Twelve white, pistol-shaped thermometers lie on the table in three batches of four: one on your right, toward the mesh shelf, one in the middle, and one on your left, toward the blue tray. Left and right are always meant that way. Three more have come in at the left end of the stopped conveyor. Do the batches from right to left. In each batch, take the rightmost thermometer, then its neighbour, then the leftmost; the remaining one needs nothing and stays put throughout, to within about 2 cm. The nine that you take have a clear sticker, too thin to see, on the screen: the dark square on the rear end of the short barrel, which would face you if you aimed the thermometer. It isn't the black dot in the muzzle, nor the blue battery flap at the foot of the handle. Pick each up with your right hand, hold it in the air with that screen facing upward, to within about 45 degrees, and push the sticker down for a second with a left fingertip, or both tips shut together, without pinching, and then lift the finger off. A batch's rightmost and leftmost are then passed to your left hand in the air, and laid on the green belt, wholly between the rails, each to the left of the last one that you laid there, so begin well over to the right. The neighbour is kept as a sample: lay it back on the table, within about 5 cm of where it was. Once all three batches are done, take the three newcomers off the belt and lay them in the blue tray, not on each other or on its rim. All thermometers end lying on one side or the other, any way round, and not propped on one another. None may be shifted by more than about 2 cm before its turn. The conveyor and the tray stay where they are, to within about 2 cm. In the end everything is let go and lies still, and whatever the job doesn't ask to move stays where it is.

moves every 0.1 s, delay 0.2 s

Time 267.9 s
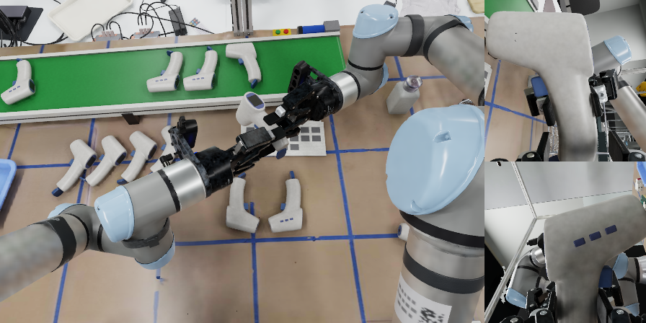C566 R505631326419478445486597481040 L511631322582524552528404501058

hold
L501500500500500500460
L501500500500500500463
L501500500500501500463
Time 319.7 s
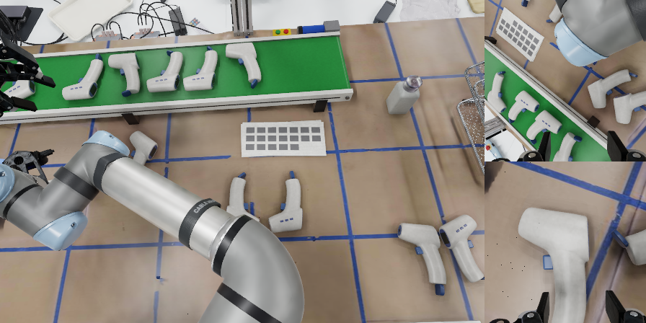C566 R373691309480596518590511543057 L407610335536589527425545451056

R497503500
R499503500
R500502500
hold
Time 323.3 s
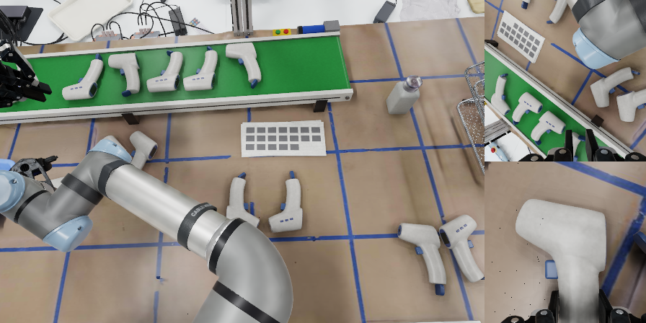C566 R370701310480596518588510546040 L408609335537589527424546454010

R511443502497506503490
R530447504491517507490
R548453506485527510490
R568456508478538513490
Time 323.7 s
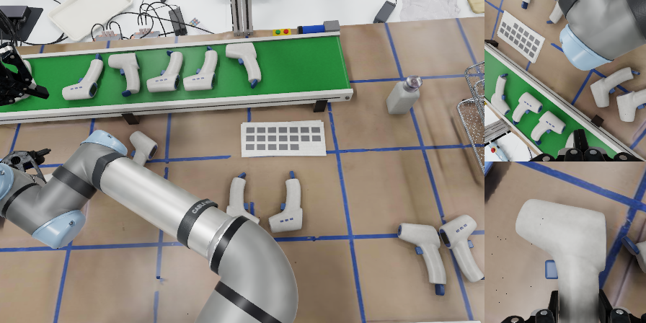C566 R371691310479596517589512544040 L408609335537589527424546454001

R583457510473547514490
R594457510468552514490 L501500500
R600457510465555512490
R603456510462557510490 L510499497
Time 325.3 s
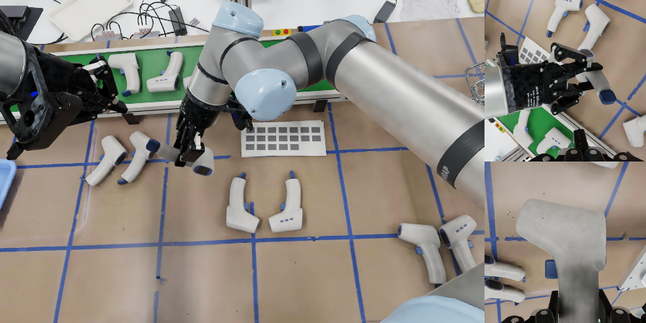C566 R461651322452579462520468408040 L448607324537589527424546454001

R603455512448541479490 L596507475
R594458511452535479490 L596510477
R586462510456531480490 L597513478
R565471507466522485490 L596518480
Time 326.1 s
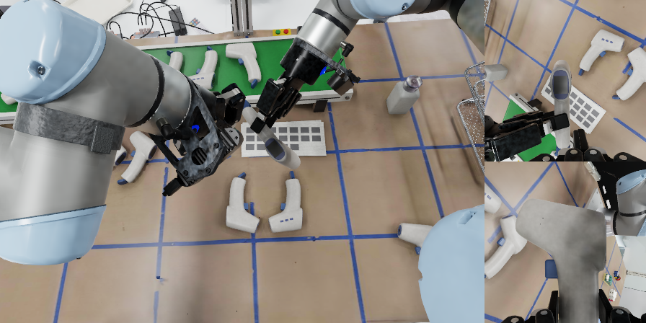C566 R503633327444558441459418459040 L494612314537589527424546454001

R504498501 L535525500
L520517501
L511511501
L505508500
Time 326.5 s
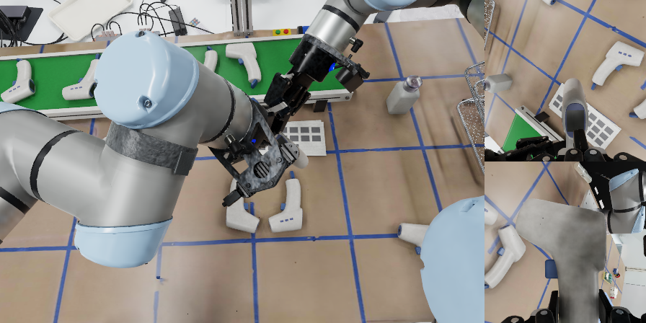C566 R506632327443556440456417465040 L508618313537589528424546454001

L502505500
L501504500
L500503500
L500502500
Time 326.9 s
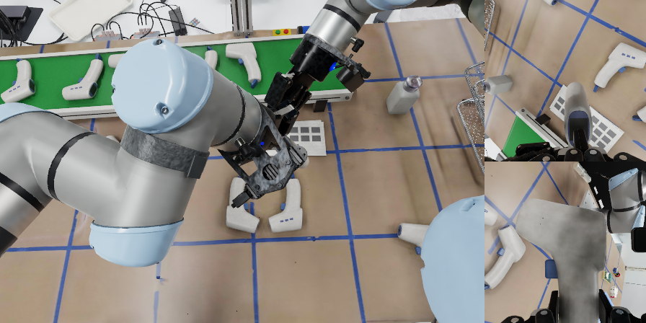C566 R506632327443556440455417466040 L510620313537589528424546454001

hold
hold
hold
hold
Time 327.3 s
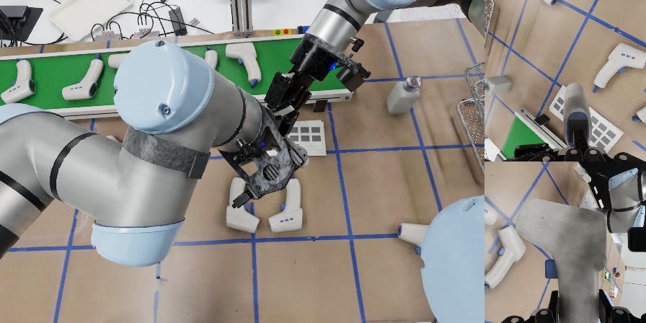C566 R506632327443556440455417466040 L510621313537589527424546454001

L501503501499499500500
L501506502499498499500
L503510504499498499500
L504514505499497498500
L505515505
L506515505
L505511504
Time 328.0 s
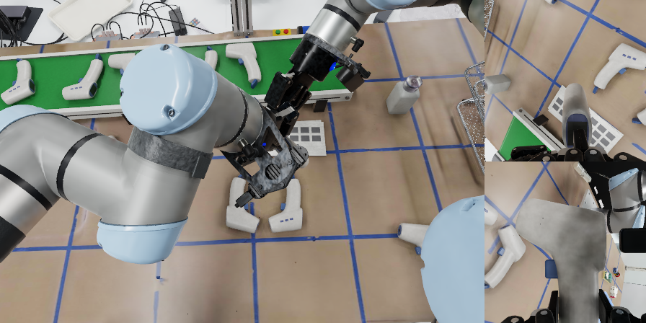C566 R506632327443556440455417465040 L511623314537589527425546452001

L504508503
L503505502
L501502501
hold
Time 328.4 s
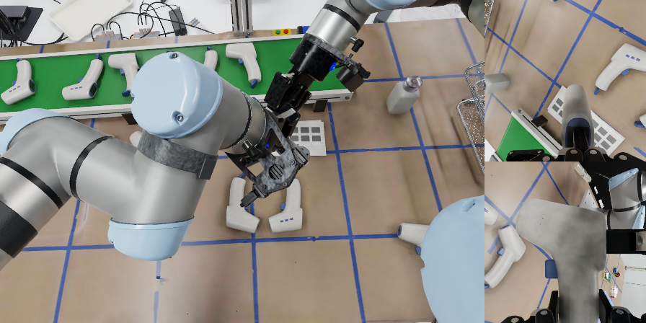C566 R506632327443556440455417465040 L512626315537589527426546451001

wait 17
L499497499
L497492497
R500500499499500501490 L493486496500500499540
R500500499498500502490 L489480495501500497540
R499500499495500508490 L484482501505500490540
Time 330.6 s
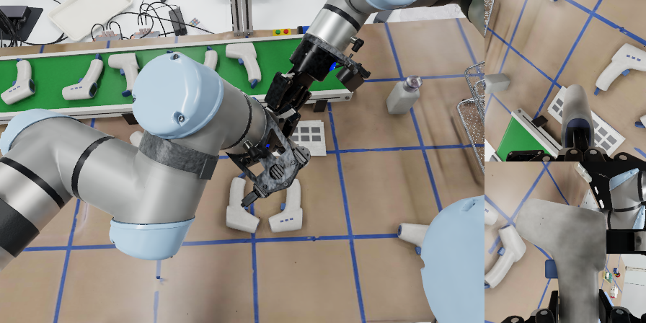C566 R506632327443556440455418465040 L512626315538589527426546451001

R499500500491500514490 L480488507508500483540
R499499500486501523490 L474497515512499473540
R499499501483501529490 L470503522515499465528
R499498501480502534490 L468509528518498459518
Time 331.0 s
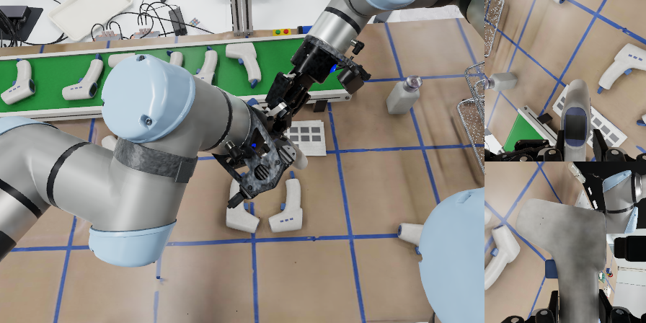C566 R505632327440550438460414469040 L509623315544585530430553452036

R499498502478502537490 L468512531520498455518
R499497502478503537490 L471513532520497456506
R500497502479503535490 L475515531519497458500
R500498503483503528490 L481512525515497466500
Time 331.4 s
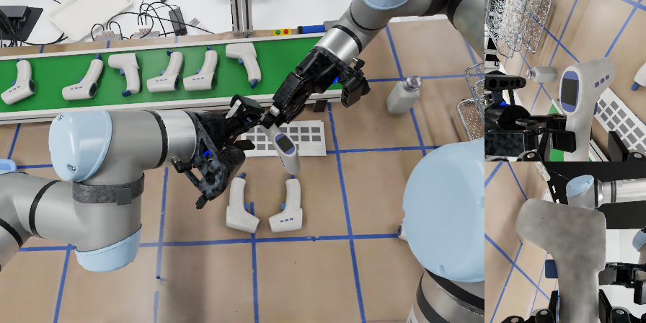C566 R505631326430522432485402484040 L502625323567562541453578460058

R500498503487502522490 L486510519512498474500
R500499502491502514490 L491507511508499483500
R500500502495501509490 L495505506505500490500
R500500501497501505490 L497502502503500495500
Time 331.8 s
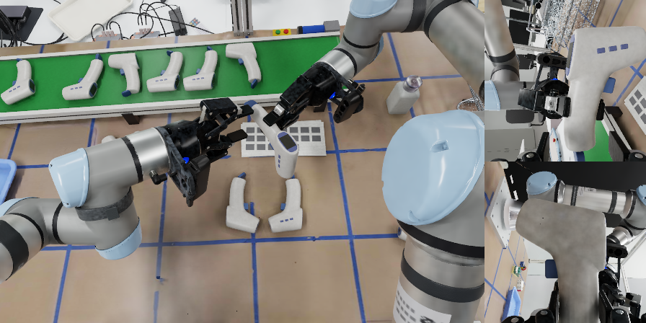C566 R505631326427493432510401499039 L497628330580533550479593470059

L499501501501500497500
hold
hold
hold
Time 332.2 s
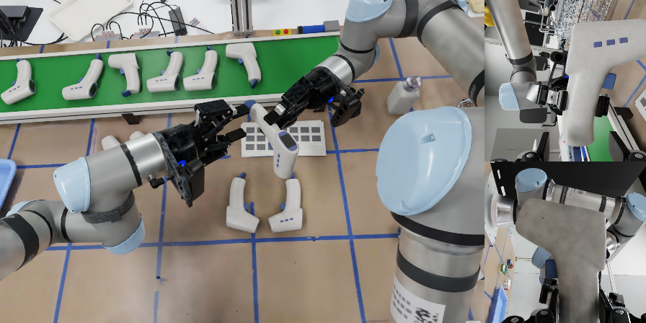C566 R505630327427487433516401502039 L496629331582527551485595473059

hold
L503501503
L507503506
L514506511500501500500
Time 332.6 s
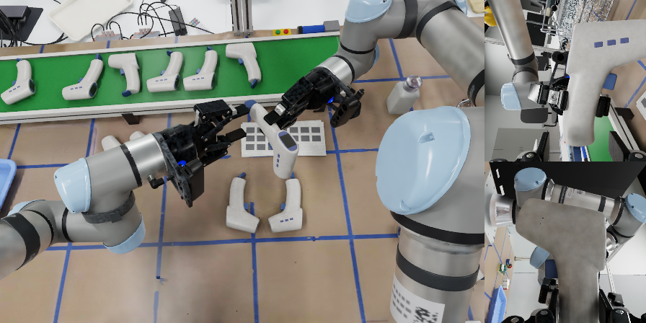C566 R505630327427486434516401503039 L496629331582526551486595473059

L519508515
L521508515
L521507514
L517505511
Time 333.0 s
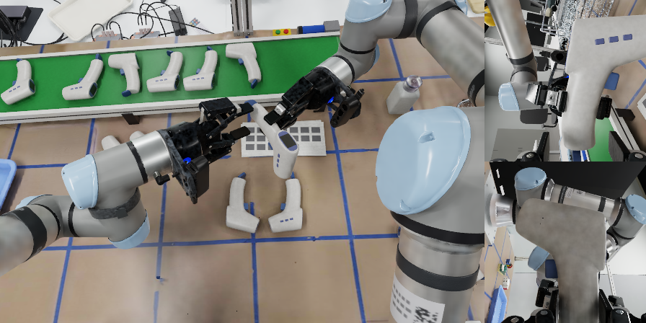C566 R505631327427486434516401503039 L499630333582526550486595473059

L513504508
L508502505500501500460
L505501503500501500460
L502500501500500500460
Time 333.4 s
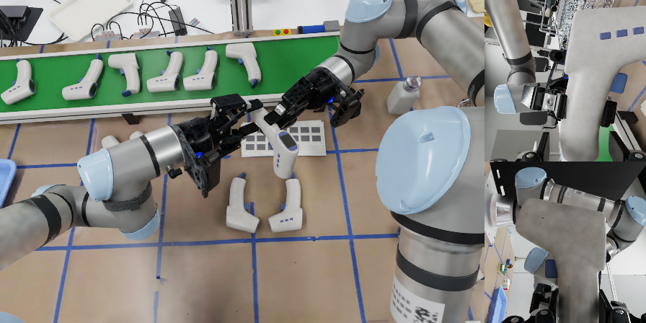C566 R505631327427486434516401503040 L503632336583526550486595473059

hold
L501500500500500500460
L501499500500500500463
L501499500500500500463
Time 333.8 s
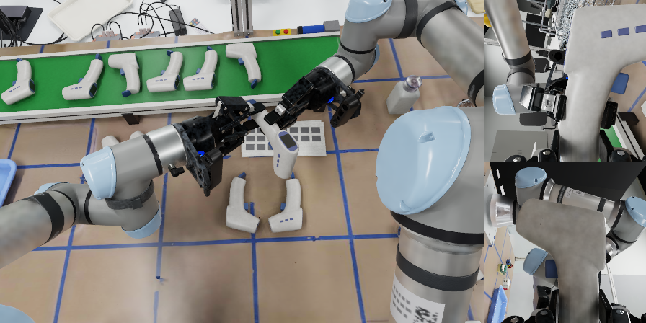C566 R505631327427486434516401503040 L504632336583526550486595473038

L500499500500500500463
R500500500500500500540
R500500500500500500540
R503501503500500500540 L498499499
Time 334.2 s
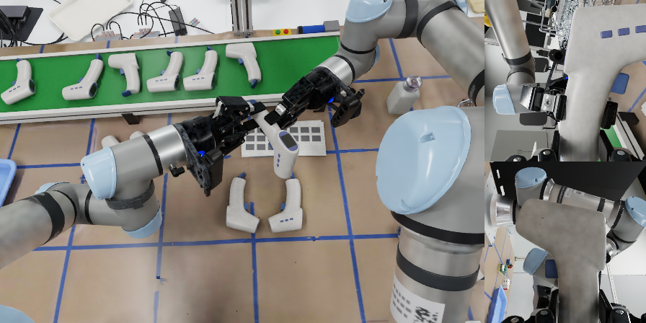C566 R505631327427486434516401503040 L504632336583526550486595473038

R506501506500500500540 L495498497
R518501516500500500540 L490497497
R529502526500500499526 L484497498500501502490
R536495532500500499510 L470499507499501506490
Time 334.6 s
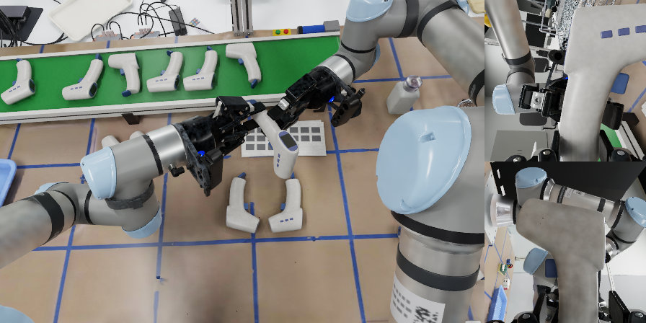C566 R506630327427486433516401502070 L503632336583526550486595473038

R540487536500500500509 L457502517499502511490
R538479534500500500505 L438505529498503517490
R535474531 L422507539498505521490
R527477524 L410508546497506524490
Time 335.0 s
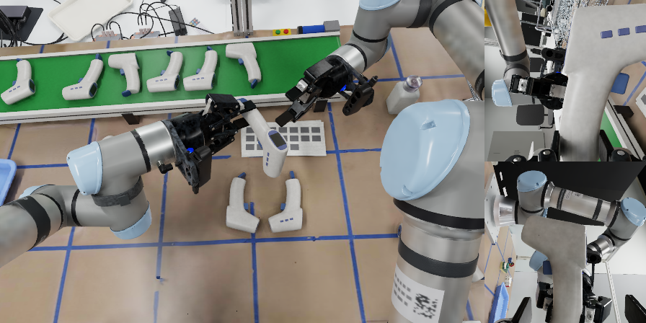C566 R513629334427487433516401502087 L497632338582530549482594473038

R520482517 L402509549497507526490
R512489511 L398510550497508527490
R507494506 L396512550496509527490
R504498504 L396513550496510527490
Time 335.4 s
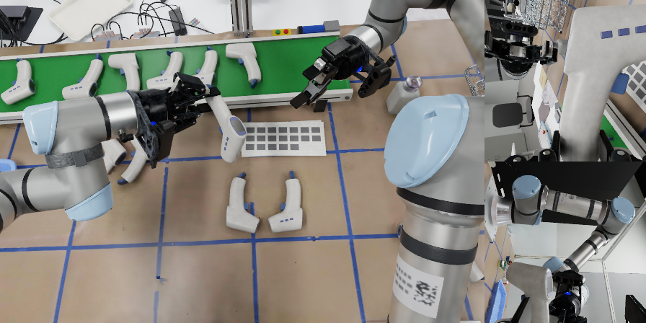C566 R520623341427487433516401502088 L477634349576547545463588472038

R502500502 L395514551495510527490
L395516551495511527490
L395517551494511527490
L395519551494512527490
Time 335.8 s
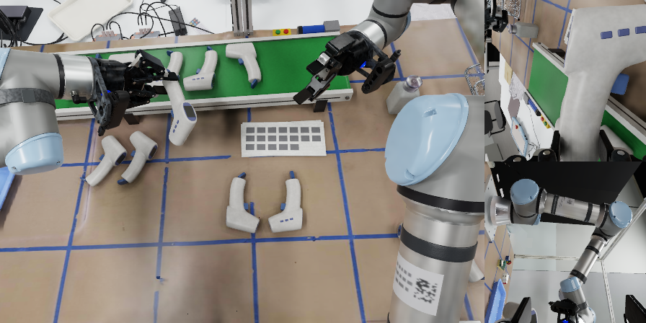C566 R521622342427487433516401502088 L452637362566565538442576473038

L395520551493512527490
L395522552493512526490
L395524552492513526490
L396526552491513526490
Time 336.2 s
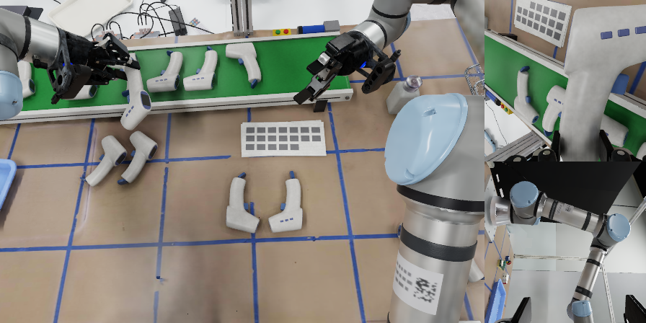C566 R522622342427487433516401502088 L427642375553580529423559476038

L396528552491514525490
L397530551490514525490
L397532551490514524490
L398534551489514524490
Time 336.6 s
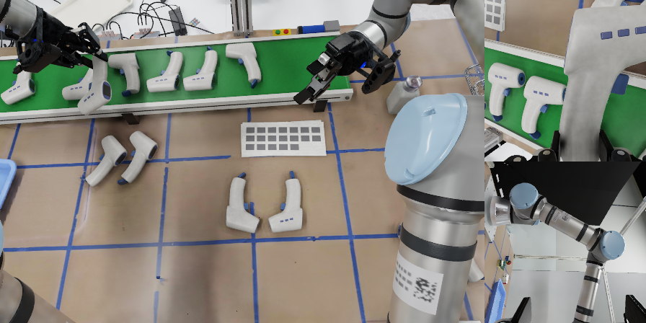C566 R522622342427487433516401502088 L402648388537591518410540481038

L398536550489514524490
L405542547489514522490
L411548543489513520490
L430552534491510516490
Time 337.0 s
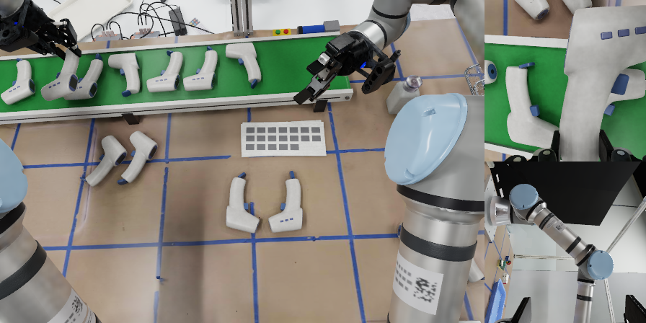C566 R522622342427487433516401502088 L378656400519598506402519490038

L446554525493508512490
L465551515495505508490
L479547508497503504490
L489539504498502502490
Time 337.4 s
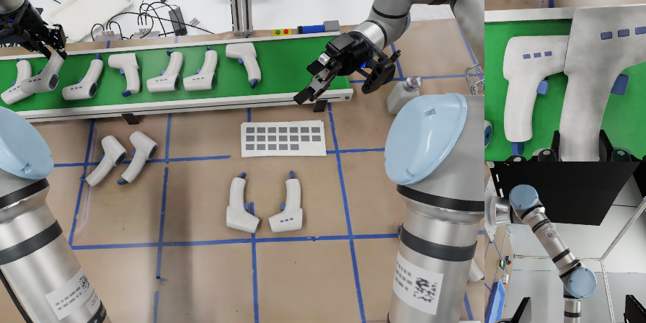C566 R522622342427487433516401502088 L360668409505600498400504498038

L494532502
L497523500
L498517499
L498510499500500500519
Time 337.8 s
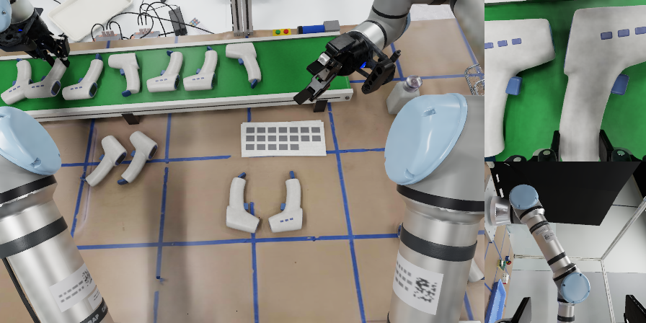C566 R522622342427487433516401502088 L356677411502600496400502500038

L499506499500500500519
L499500499500500500519
L499494499500500500519
L499478499500500500514
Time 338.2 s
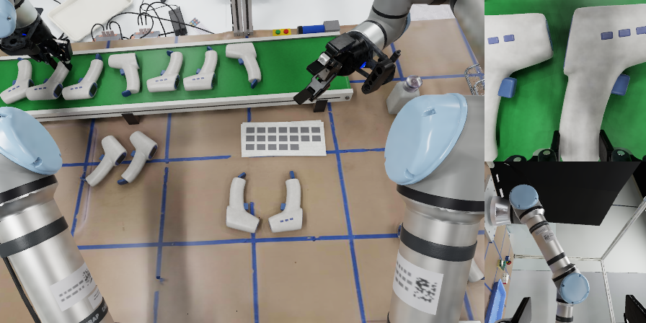C566 R522622342427487433516401502088 L356680411502600496400502500040

L499462499
L492453498500498500500
L485450497501497501500
L465465493502492501500
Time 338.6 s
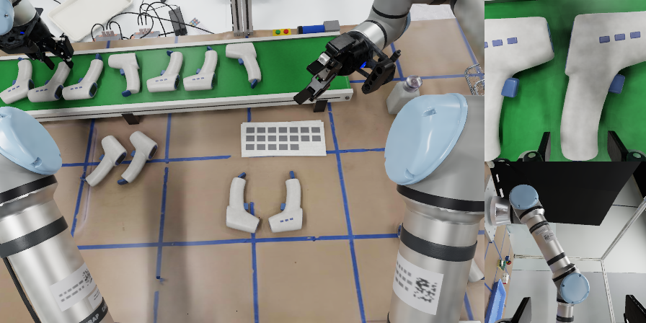C566 R522622342427487433516401502088 L356677411502600495400502500057

L446480490502488502500
L430497488503484502500
L419509486503481502500
L427513488503483501500
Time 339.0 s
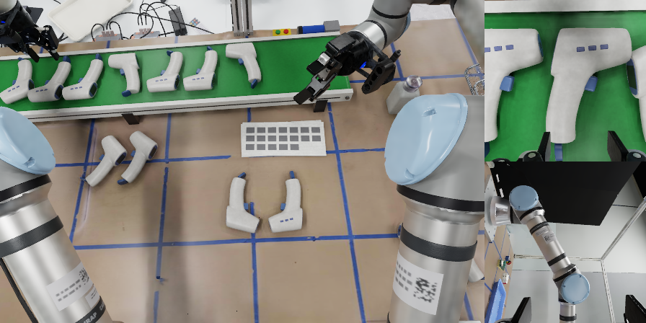C566 R522622342427487433516401502088 L349669410501600496400501494057

L438517488503486501500
L458514491502490500500
L474509494501494500500
L486505497500497500500
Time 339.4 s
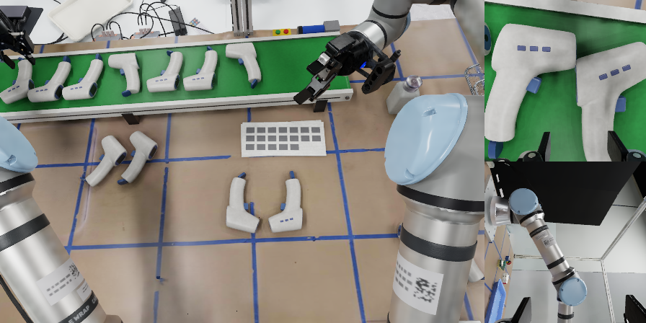C566 R522622342427487433516401502088 L331671407500600499402500481057

L493503498
L496502499
L498500499
hold
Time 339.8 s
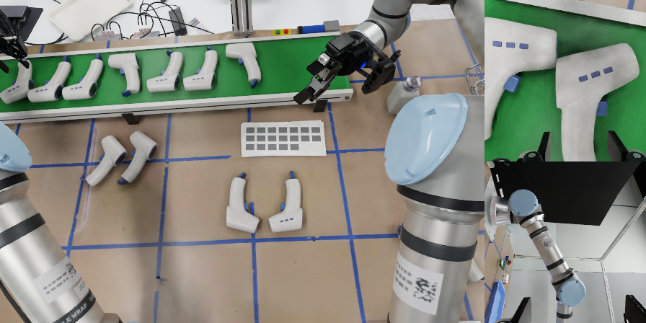C566 R522622342427487433516401502088 L327673406500600500403500477057

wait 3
L501503501501502500500
L501506502501505500500
L501510502501506500500
L501511502501506500500
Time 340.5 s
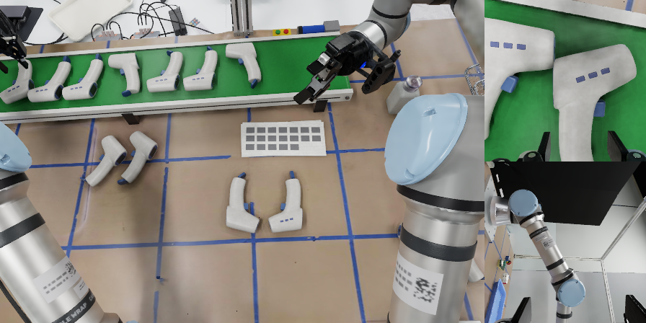C566 R522622342427487433516401502088 L326673406500600500403500477057

L501511501500505500500
L501512501500503500500
L501513501
L501514500
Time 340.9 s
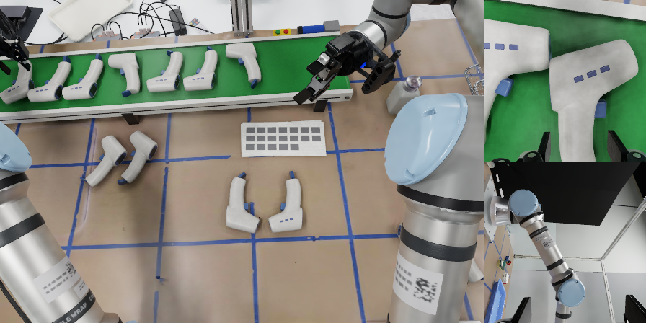C566 R522622342427487433516401502088 L326675406500600500402500482057

L501514500
L501514500
L501513500
L501511500
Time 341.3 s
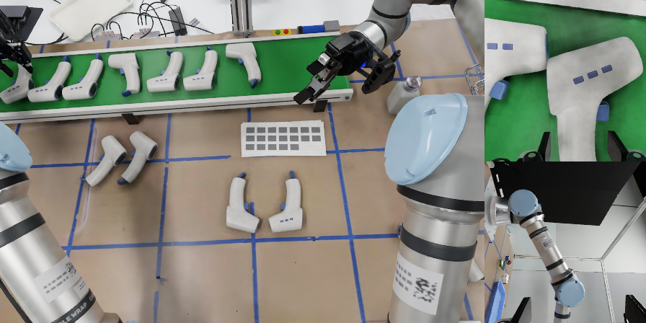C566 R522622342427487433516401502088 L326678406500600500402500483057

L501508500
L501506500
L501504501
L501502501
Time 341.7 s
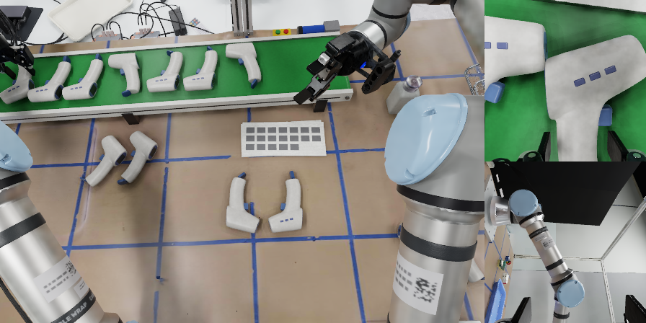C566 R522622342427487433516401502088 L326681406500600500402500483057

L501502501
hold
hold
hold
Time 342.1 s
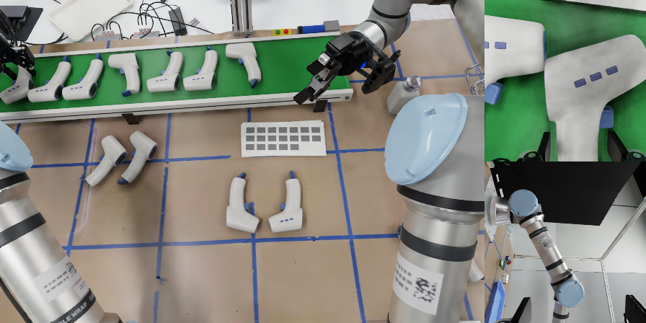C566 R522622342427487433516401502088 L326682406500600500402500483057

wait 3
L500499500500500500460
L500499499500500500460
L500499499500500500460
hold
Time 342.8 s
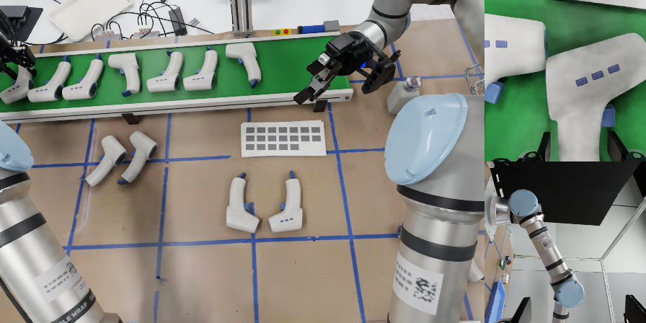C566 R522622342427487433516401502088 L327682406500600500401500483057

L500496499500500500460
L500492499500500500461
L500476499500500500461
L500460500500500500461
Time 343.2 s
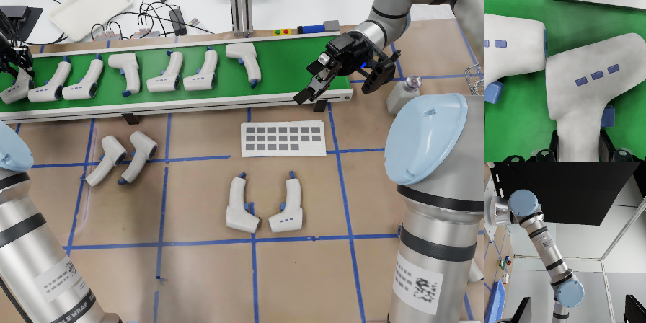C566 R522622342427487433516401502088 L327682406500600500401500483040

L498452498
L497449494
L489460477500499500490
L482472462500498500490
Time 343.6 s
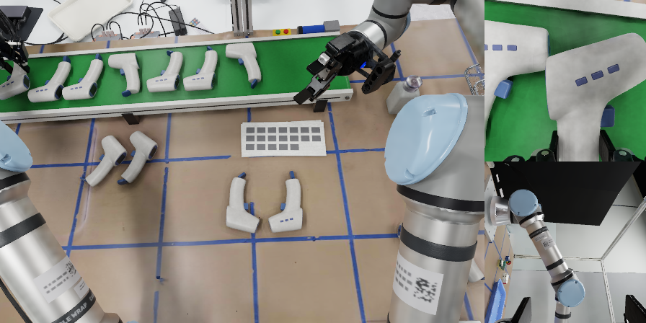C566 R522622342427487433516401502088 L327675406500600500401500483040

L472484439500496500490
L464493421500495500490
L458499408501494500490
L455503400501494500490
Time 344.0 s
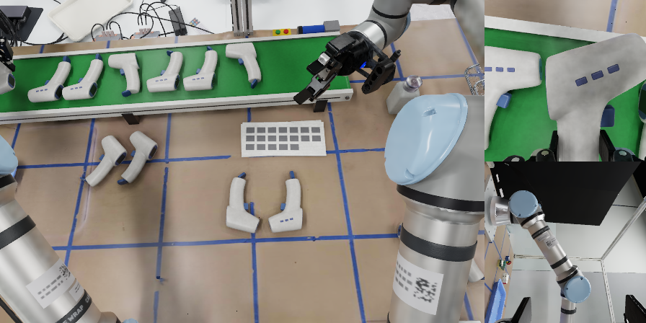C566 R522622342427487433516401502088 L323667398500600500402500482040

L454507395501494500490
L453510393500494500490
L453514393500494500490
L453517393500494500490
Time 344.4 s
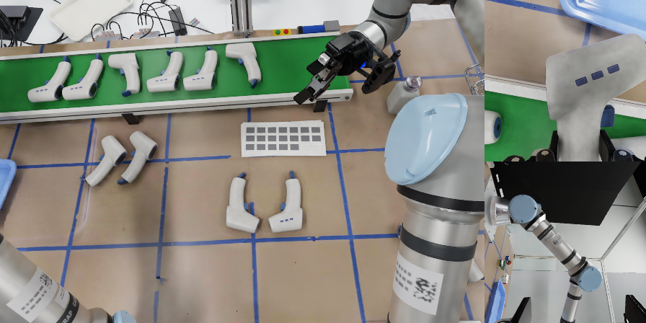C566 R522622342427487433516401502088 L312668375500600500403500477040

L454523394500494500490
L454527395500494500490
L457533402500494500490
L459537408500494500490
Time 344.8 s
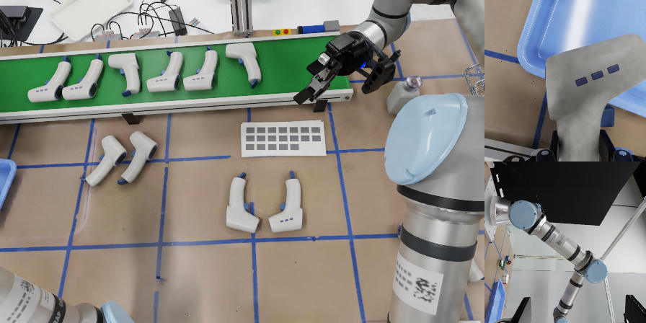C566 R522622342427487433516401502088 L301672349500600500404500472040

L468534427500495501490
L475529443500496501490
L484520463
L490512478
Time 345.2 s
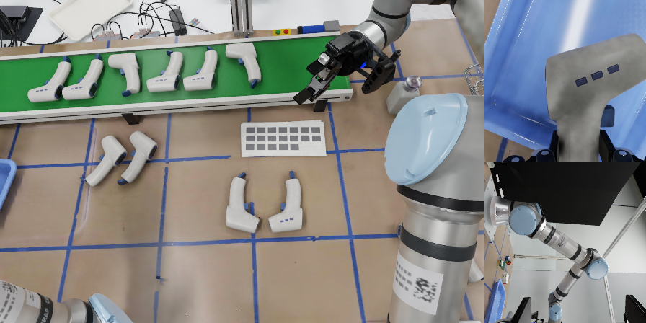C566 R522622342427487433516401502088 L291680327500600500405500467040

L495506488
L497502494
L498500497
L499499499
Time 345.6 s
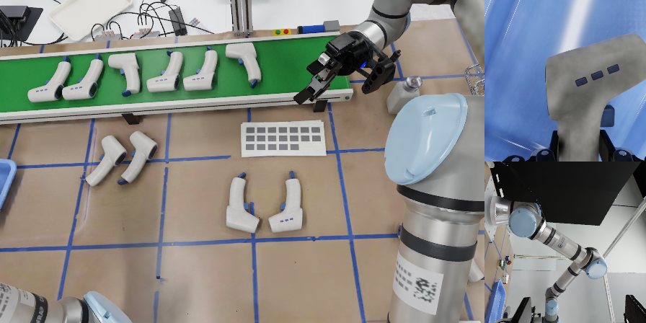C566 R522622342427487433516401502088 L288684320500600500406500466040

L499499499
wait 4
L500506501501500499490
L500511501502500499490
L499522501
L500532500503499499490
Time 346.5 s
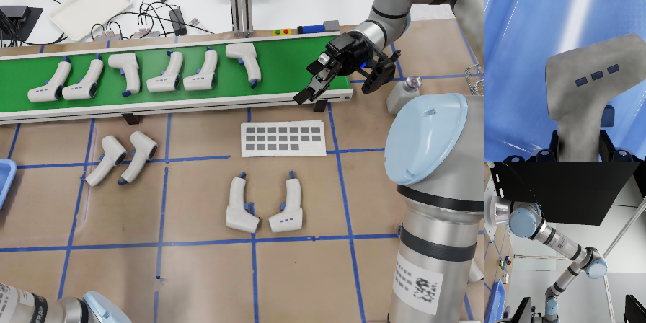C566 R522622342427487433516401502088 L288684320500600500406500466040

L500537500
L500539500
L500536500
L500531500
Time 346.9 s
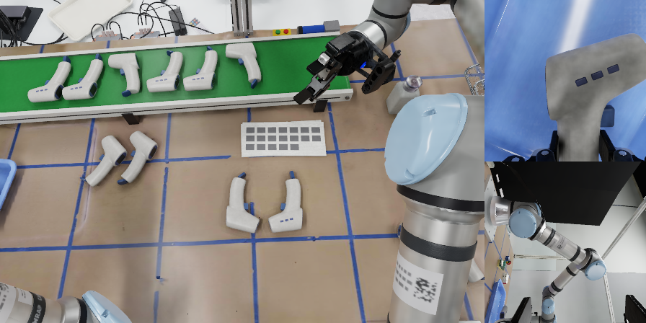C566 R522622342427487433516401502088 L287690320500600502406501465040

L501523500
L501517500
L501511500500500500514
L501507500500500500512
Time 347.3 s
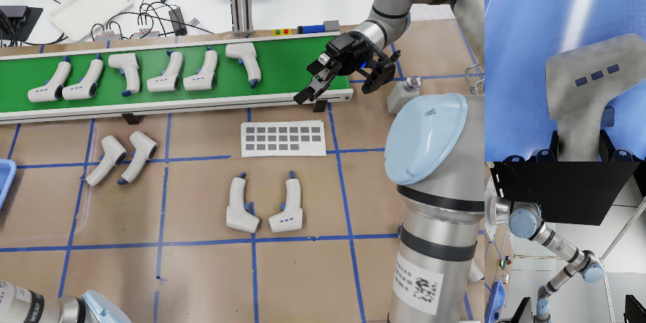C566 R522622342427487433516401502088 L287697320500600503406501465040

L501500500500500500512
L501494500500500500512
L501476500500500499509
L501457500
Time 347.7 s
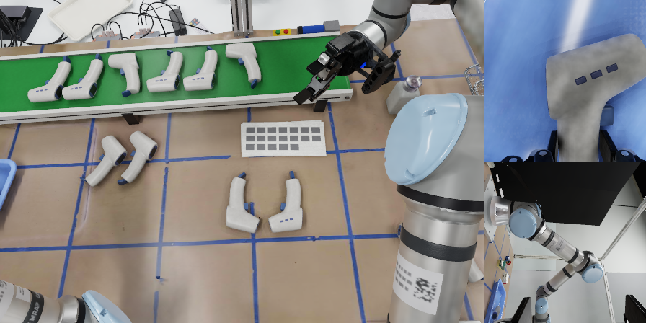C566 R522622342427487433516401502088 L287699320500600503406501465048

L501446507500501500505
L501440513501502500505
L504446533502504500505
L507453552503506500505
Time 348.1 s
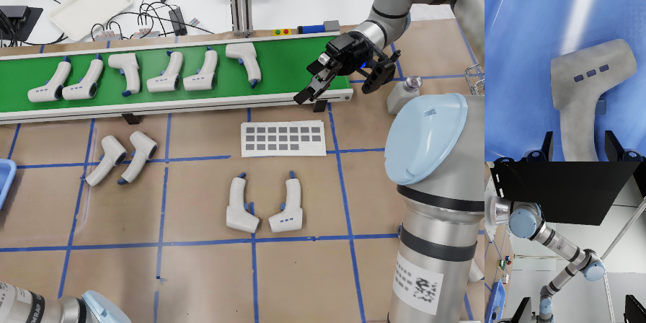C566 R522622342427487433516401502088 L287691320500600503406501465052

L510459574504508501500
L512464591505509501500
L514471603505510501500
L516475610505511501500
